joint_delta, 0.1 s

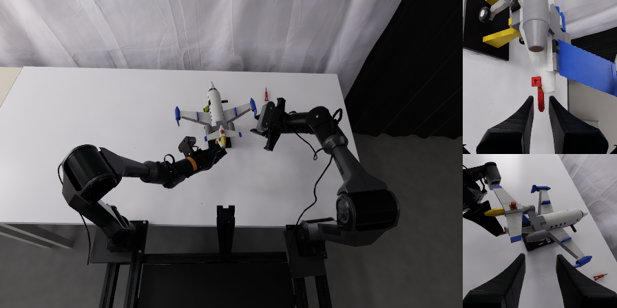R joints 1 78 -54 54 49 -103, 303 -117 242, 40 66 -63, 92 -25 31, 38. L joints -52 93 -27 -2 -36 -73, 260 -2 126, 60 -67 -45, 6 -52 85, 18. Camera -191 -29 918, 49 -1 -87, 2 -100 2

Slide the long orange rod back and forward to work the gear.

R500500500500500500501 L491508492491503490501
